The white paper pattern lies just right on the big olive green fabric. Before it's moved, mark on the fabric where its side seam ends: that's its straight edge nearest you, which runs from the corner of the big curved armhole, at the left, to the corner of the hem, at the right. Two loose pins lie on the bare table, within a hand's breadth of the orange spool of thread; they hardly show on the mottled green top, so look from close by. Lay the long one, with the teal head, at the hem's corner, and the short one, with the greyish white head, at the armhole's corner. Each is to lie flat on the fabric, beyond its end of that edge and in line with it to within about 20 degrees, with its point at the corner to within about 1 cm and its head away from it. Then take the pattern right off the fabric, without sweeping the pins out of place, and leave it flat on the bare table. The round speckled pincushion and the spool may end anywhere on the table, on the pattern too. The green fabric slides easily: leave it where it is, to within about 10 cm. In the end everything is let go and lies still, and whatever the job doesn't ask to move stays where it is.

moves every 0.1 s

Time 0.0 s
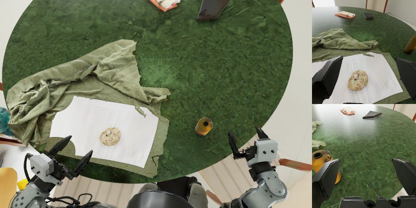C568 R559643281488529595599504512082e544655214 L434623268551524583586495449082e424644213

R491500502497494499500
R482499504495487499500
R475500505493483499500
R472500505492482499500
R471501505492481498500
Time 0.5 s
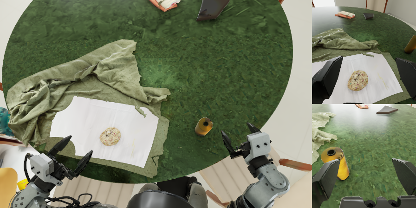C568 R551642283472537588595501530082e550652217 L434623268551524583586495449082e424644213

R472501505492481498500
R473501505492481498500
R473501505492481497500
R474501504493482497500
R479501503494485497500e514485510
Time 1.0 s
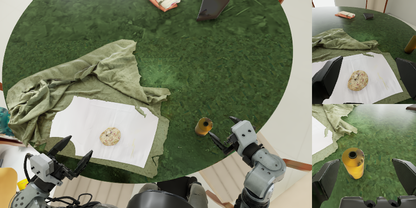C568 R539642285451548573583501555082e556646223 L434623268551524583586495449082e424644213

R483500503496488498500e513486508
R489499502497492499500
R490498503498494500500
R493497503499495499500
R493497503499495499500
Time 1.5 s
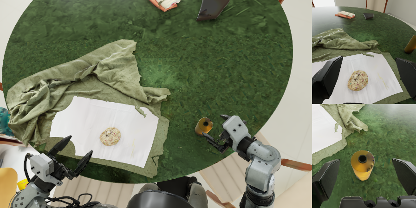C568 R534643286444553564576502565082e559643225 L434623268551524583586495449082e424644213

R493497503499495499500
R493497503499494499500
R494497503499494498500e507490505
R497496502500497499500e507492503
R499496502
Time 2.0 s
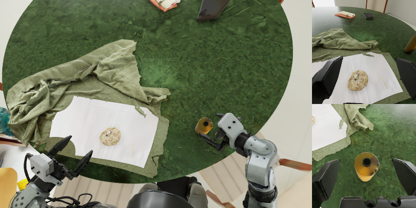C568 R531644286441556557570502571082e561640227 L434623268551524583586495449082e424644213

R499495502
R501495502
R502495502
R502495502
R502495502
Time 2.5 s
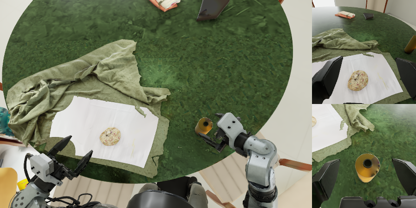C568 R531643286440556558570502571082e561640227 L434623268551524583586495449082e424644213

R502496502
R501498501
hold
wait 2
R499511502
R498522503
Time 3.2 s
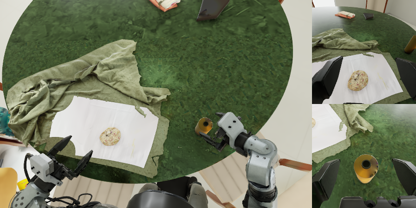C568 R531644287440555558571502571082e561641227 L434623268551524583586495449082e424644213

R497529504
R498526504
R498521503
R498516502
R498513501
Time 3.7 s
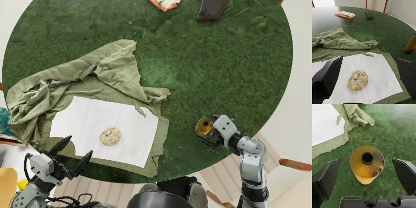C568 R530653288440555558571503571082e558645223 L434623268551524583586495449082e424644213

R498512500
R498512500
R499511500
R499509500
R498509499
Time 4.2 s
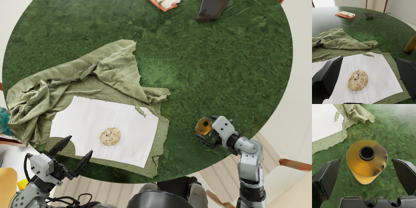C568 R530657288440555558571502571082e557647222 L434623268551524583586495449082e424644213

R498510499
R498507499
R498504499500499499460
R498502499500499499460
R498502499500499500467
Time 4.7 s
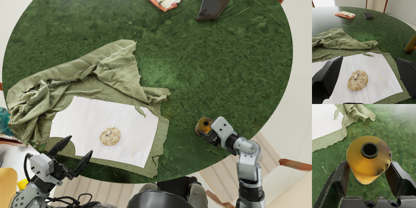C568 R530659289440555558571502571048e556647221 L434623268551524583586495449082e424644213

R499502499500499500486
R499502499500499500488
R499502499499500500488
R499502499499500500488
R499502499
R499501499
hold
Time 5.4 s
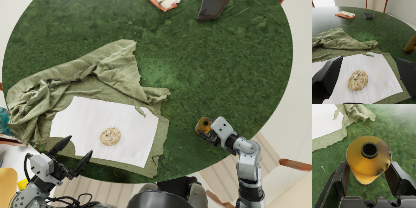C568 R530659289440555558570501571048e556647221 L434623268551524583586495449082e424644213

hold
R494492501
R487483503500499500490
R474481506501497500490
R466482509502496500490
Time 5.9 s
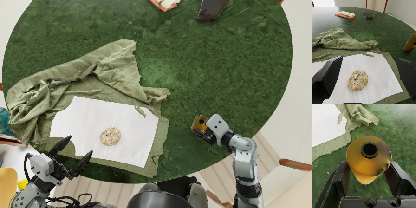C568 R524656290439556556569504572048e555646226 L434623268551524583586495449082e424644213

R465488509501497499490
R465491510502497499490
R463494511502497499490
R465495511502497499490
R465496512502496499490
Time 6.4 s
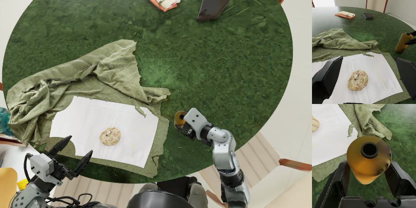C568 R507653293436556552565504576048e546645235 L434623268551524583586495449082e424644213

R464497512502495499490
R464496512502494499490
R463496512502492499490
R463496512503490499490
R463496511503489500490
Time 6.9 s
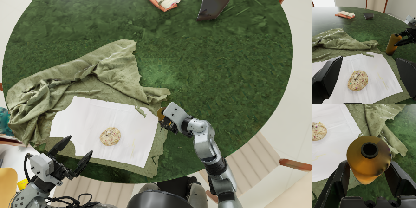C568 R491654298431557545557503582048e538642242 L434623268551524583586495449082e424644213

R463497511503487500490
R464498510502486501490
R467497508502486501490
R478497505502490501490
R482499504502492501490
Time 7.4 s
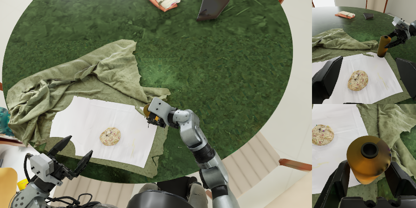C568 R480656301426558534544503590048e531637247 L434623268551524583586495449082e424644213

R484500503502493502490
R483500503503493502490
R485498503503493502490
R487497503503494502490
R488496503503495502490
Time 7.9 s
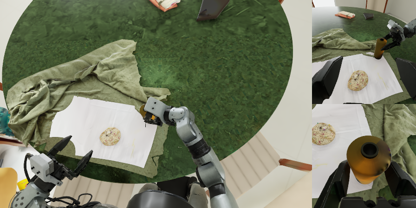C568 R476658302424558529538503593048e529635248 L434623268551524583586495449082e424644213

R488498502502495502490
R489499502501496501490
R490500501501496501490
R494500500
R496500500
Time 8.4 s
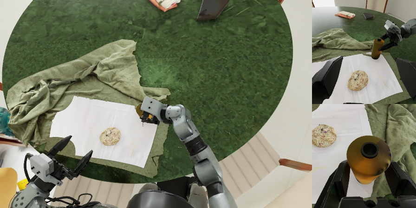C568 R472659304422556527533500595048e526633249 L434623268551524583586495449082e424644213

R497499499
R498499499
R498499499
R498499499
R498499499
R498499499
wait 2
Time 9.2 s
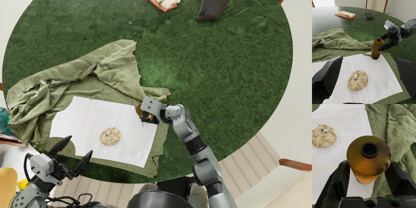C568 R472659304422556527533501595048e526632249 L434623268551524583586495449082e424644213

R499499499500499500535
R500499499500500500535
R499497501502500501524
R500496502502500501505
R500497502
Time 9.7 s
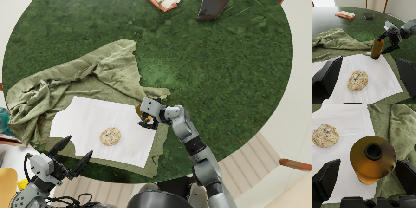C568 R471659302421556525531502595081e526633249 L434623268551524583586495449082e424643213

R501498502
R501498502
R506497499 L505502503499502502500
R511495497 L509505505497505504500
R514494495 L513507507496507506500
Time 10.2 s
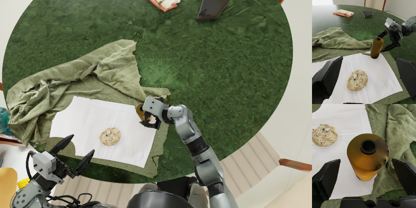C568 R474658303421556526533501595081e528633249 L436624269553527580584496446082e424643213

R513495493 L514507507496508506500
R509496494 L510505505497506505500e496493496
R509497494 L509504504498505504494e496493493
R511497494499499499500 L510504503498505503494
R514498494499500498500 L511503505499505503500
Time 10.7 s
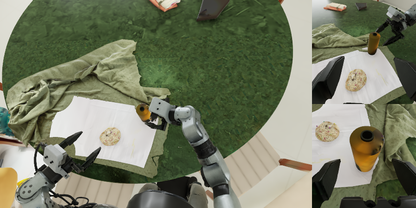C568 R480656301422556526532501595081e533635248 L440627272557535575580499440077e422640213

R514497493 L510504505498505504500
R515497493498500498500 L510504505498505504500e496493499
R515497493 L510504504498505504500e495492497
R515497493 L511504504498506503500
R511498494 L508502503499504502500
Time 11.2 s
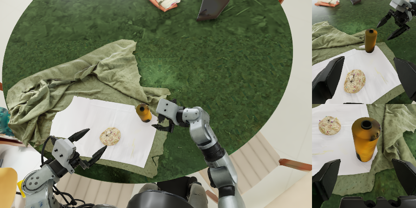C568 R486654299423558526532501595081e537636247 L444628273559541570576502435076e420638213

R511498494498500499500 L507503503499504502500
R513499495497500498500 L508503503499504503500
R516499494497501497500 L510504504499505504500e496491500
R516500494497501496500 L510504505499505504500e495490500
R516500493497500496500 L511504504498505504500
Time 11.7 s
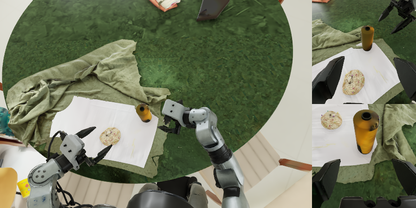C568 R492653296425562524533503595081e542635246 L448631275561547564571504430076e419635214

R516501493497500497500 L510503505499505503500
R516500493498500497500 L510504504498504503500
R512500495498501498500 L507503503499503502500
R513502495497501496495 L509503503499504503492
R514504494496501495495 L511505504498505504492e496490504
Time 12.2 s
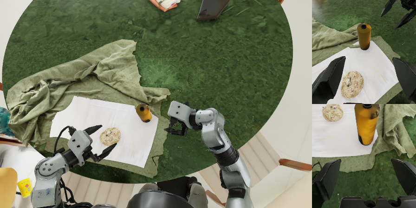C568 R498653294429567522533504594078e546634245 L451633276562552559567505426071e417632217

R518504494495501493500 L513506505498506505500e495487506
R516503494495500493500 L515506505498507505500
R517503495496501493500 L514506505498506504500
R514503495497501494500e512489500 L511506504498504504500
R514503496497501494495e513488500 L511505504499504504500
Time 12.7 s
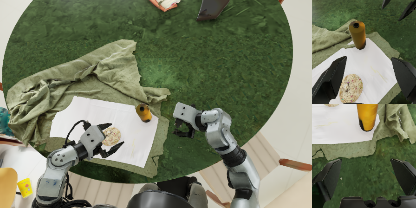C568 R504655291435574518533506594077e550631245 L457637278562559552560507420069e416628220

R513505495496501494495 L512506504498505504500
R513506495495500494500 L514507504498506504500
R515506496496501494500 L514508504498505504500
R516505496496501494500 L515507504498505504500
R515505497496502494500 L514506503498505504500
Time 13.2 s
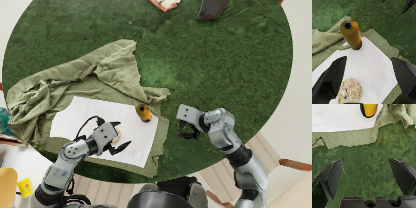C568 R510657289442581513533509594072e553628245 L462640279561565545552509415069e415625225

R516504498497502495490e510489498 L513506503498505503491
R517503498498502496490e512490497 L512507502498504503491
R518503498499501497494 L513506502498504503495
R516503498499501498500 L514506501498504503500
R517503498499501497500 L514507501498504502500
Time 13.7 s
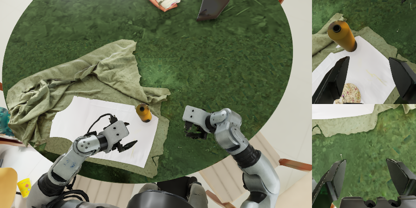C568 R516658287448585511534509593062e557624244 L468644280559571537545509411060e416620231

R518504497499502497500 L514507501498504502500
R518504498499502497500 L514506502498504503500e502476508
R514503499e509493495 L511504502499503502500e502478506
R515502500500501499488e509492495 L511504501499502500494
R516502499500502499488 L513505500498502499494
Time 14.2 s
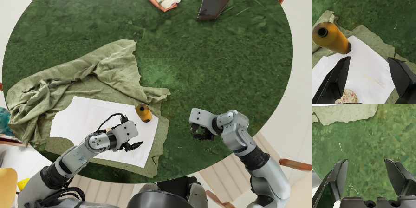C568 R523660285452587509535509593054e561622241 L473649279557576530539507408057e417610234

R516502500500502499494 L514505499498503500500
R518503500 L515506498497502500500
R518502500 L516506498497502499500
R520502500501503499500 L517505500498502499500
R519501500501503499500 L520502502499502496500
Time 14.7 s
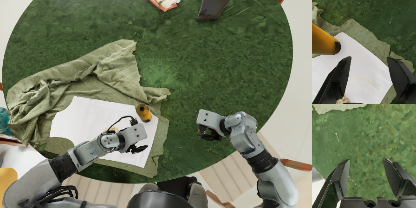C568 R529661284453588510535509593051e564622238 L476655276553582522536502407055e424594238

R517501501501503499500 L519498504501502497500e511494512
R517500501502502500488e508493492 L519497504501503498493e508499512
R519501501502503500488e509492491 L518498503501503500493
R521501500502503500493 L518498503501504501500
R517501501 L519498503501503500500
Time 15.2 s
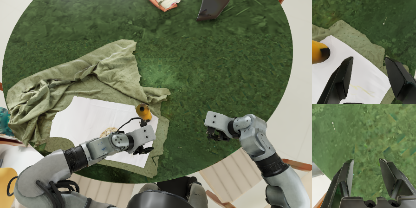C568 R536662283455588511536506593039e568619235 L482660274552584514532496405048e429594245

R520502501 L519498504501504501500
R521501501502503500500 L521495505503504501500
R521501500502503500500 L518491507506504498500
R516499501502503500500 L513483513509503497500
R509498503 L509481515510502496500e498504499
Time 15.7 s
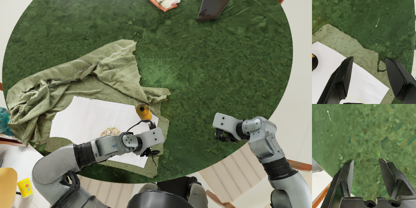C568 R542663283455588513537505593039e570619232 L488663271551586509527493404048e429603250

R506498503 L504490508505500498500
R506498502 L503491508504500499500
R505498502 L503490509505500499500
R505498502 L502492507504500499500
R504499502 L501495506503500499500
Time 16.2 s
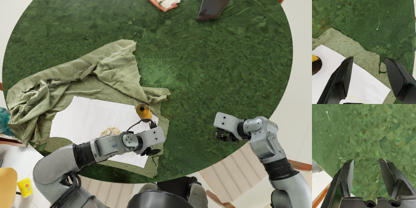C568 R543663283455588514538504593039e570619231 L489661272552585511527496404048e429604250

R504500501 L501496504
R502500500 L500498503
hold
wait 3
Le500500500
L497500501500499501500e499499499
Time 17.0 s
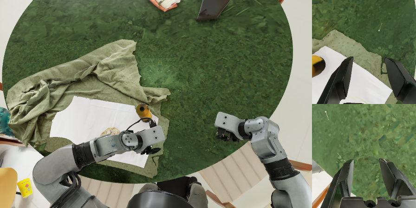C568 R544663283455588515539505592039e570619231 L489660274552584512527498404048e428604249

L494499503501498502500e498497498
L489500504502498503500e497496496
L485501504501497505500e497495495
L482502504501497506500e496495494
L479502504502497506500e495495493
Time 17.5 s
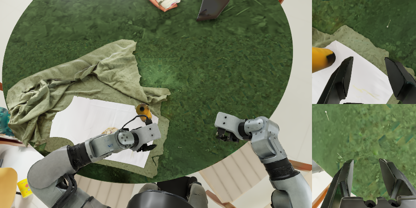C568 R544663283455588515539505592039e570619231 L484658277548586519531504405048e427602247

L476501505502496506500e494495490
L474501504502495507500e493495489
L473501504501494507500e493496489
L472502503501493506500e492497488
L471502502501493505500e492499487
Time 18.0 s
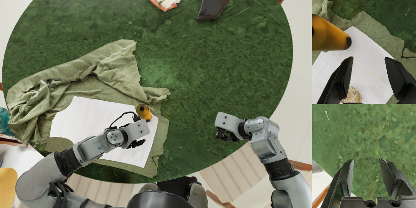C568 R544663283455588515539505592039e570619231 L473656282539587529540513409048e423600242

L472503500500492505500e491501486
L474504498499492504500e492503487
L476505497499493502500e492505488
L480505497499494500500e491508487
L485505496498495499500e492510490
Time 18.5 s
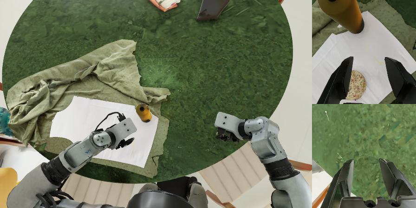C568 R544663283455588515539505592039e570619231 L462655282535587535551514415048e419603235

L491506496498496497500e493513493
L497508494497497496500e493518495
L501516489494499495500e494523498
L505525482489501496500e496524502
L507530479487503497500e498523504
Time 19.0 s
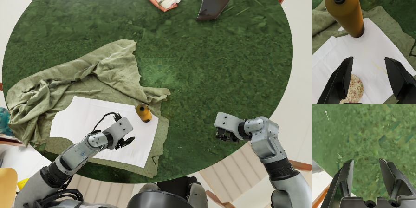C568 R544663283455588515539505592039e570619231 L464656282544582537554509417048e417611234

L516519485491506496500e501521508
L521518485492508496500e503520511
L525516484493511496500e505519514
L529515483493513497500e507517516
L531511483495515498500e510515519
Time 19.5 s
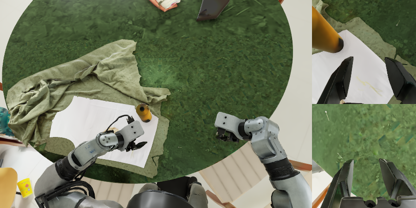C568 R544663283455588515539505592039e570619231 L477659279557578524541498409048e419621240

L531510481495517500500e512512521
L529511478496518502500e513509522
L527509478497519504500e515505523
L525509478498519506500e516502523
L522508479500520507500e518499523
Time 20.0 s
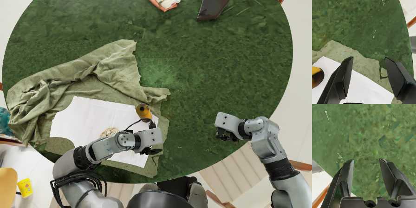C568 R544663283455588515539505592039e570619231 L491659273562578509517497401048e425624250

L518509479501519508500e518497521
L514508480502518509500e518494520
L511507482503518510500e518491519
L507508484504517511500e518489517
L503508487505516512500e517489515
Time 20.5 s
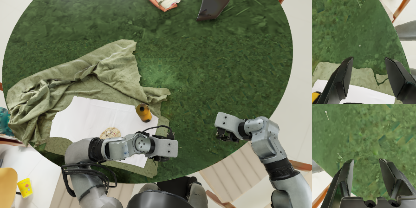C568 R544663283455588515539505592039e570619231 L499659265555583496488504401048e434621260

L500508489505514512500e516488513
L499507492506512511500e515488511
L497507494506510510500e512488508
L496506495505509509500e511489507
L495505497505508508500e509490505
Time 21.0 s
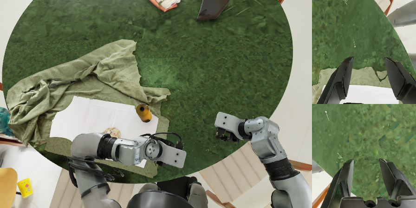C568 R544663283455588515539505592039e570619231 L501661262542591495467510406048e442616265

L495504498504506507500e508492504
L495504499503504506500e506494503
L496503500502502504500e504496502
L497502501502501503500e502497501
L497501501
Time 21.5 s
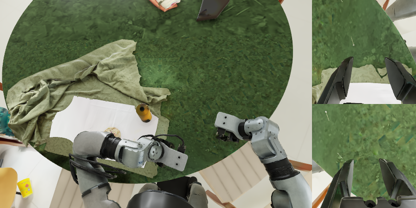C568 R544663283455588515539505592039e570619231 L500661261536593496462511408048e444614266

L498501500
L497501500
L498501500
hold
hold
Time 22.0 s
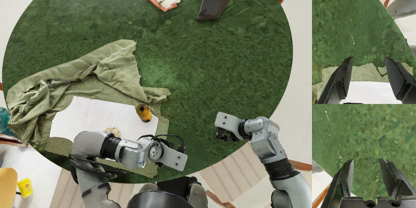C568 R544663283455588515539505592039e570619231 L499662262535594497462512408048e444614266

hold
hold
R505501500500500500487 L503504503500498502478
R509501499501500500487 L507508506500496505478
R513501499501501501493 L508511510501494507488
R511500500 L505510511501493507500
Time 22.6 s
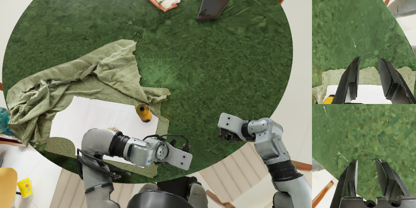C568 R547663283455588515539504592027e571619230 L502664263531595499463511408027e450615268

R512500500502501501500 L504509509501493507500e517492504
R515501500 L505508508500493507500e517489504
R516501500502501500500 L505510504498493506500
R515500500502500501500 L505512503497493506500
R515500499502500501500 L505509505499493505500
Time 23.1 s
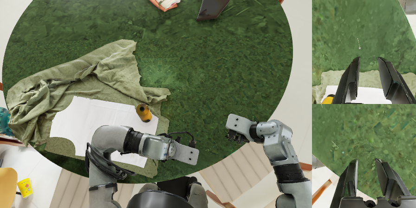C568 R552664282454587518540502592027e571619228 L505667265523597501470508405027e457613269

R512500500 L503507505499494505500e512492501
R508500500e502493498 L504506505499494505500e513488500
R504500500e502493499 L505506504498494505500
L506507502497494506500
R498501500 L505505505498494506500
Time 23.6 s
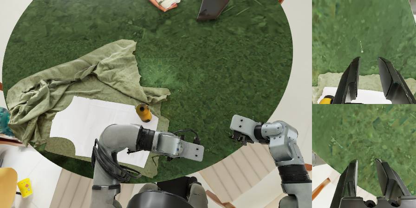C568 R555664282454587518539502592027e572617227 L508671267514599501477504403027e465611270

R499500501 L504504505499494506500
R500499501 L502503505499495504500e511490498
L501503504499496503500e509488498
L502503503499497502500
L501506501498497503500
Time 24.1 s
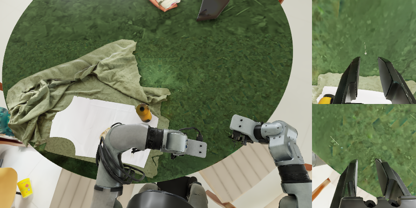C568 R555664282454587518539502592027e572617227 L509672268508600501482502402027e470608269

L502504502499497502500
L502504503
L502503503500498502500
L502504502e508496498
Re501494499 L502504502499498502500
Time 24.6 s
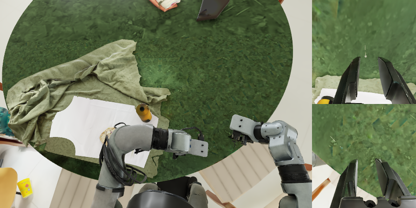C568 R555664282453587518539502592027e572617227 L510674269505600500483501401027e472609268

Re501494499 L502504503500497502500
L502505502499498502500
R499503498 L502504502499498502500
L501504503
L502503504501498502500
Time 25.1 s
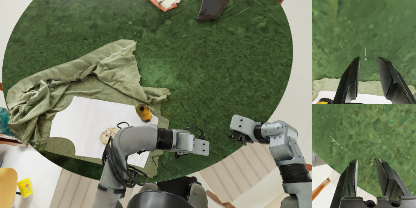C568 R555664282454587518539502592027e572616228 L510676269502600498486499401027e475609268

L501502504
L500501503
L499500503
L499500503
L499500502
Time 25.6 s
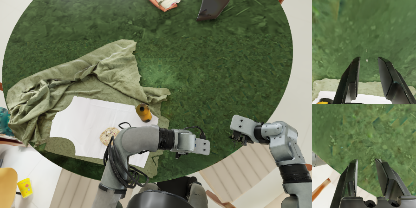C568 R555664282454587518540502592027e572616227 L511676269501600499487499401027e476609267

hold
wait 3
L500505501
L499510502
L499512503
L500510502
